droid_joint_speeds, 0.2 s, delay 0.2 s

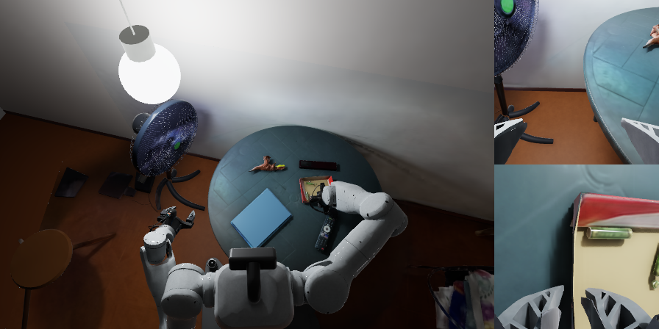R joints 20 -44 -72 -91 41 6 16, 446 -340 34, 28 8 -96, 96 5 29, 21. L joints 118 -78 -122 -133 1 50 -47, 360 301 170, 78 -22 -59, -26 -97 1, 79. Camera -102 -4 1391, 49 1 -87, -2 -100 -3

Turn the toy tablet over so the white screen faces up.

[0.47, 0.09, -0.01, -0.22, -0.20, -0.04, 0.52, 0.61, 0.00, 0.00, 0.00, 0.00, 0.00, 0.00, 0.00, 0.00]
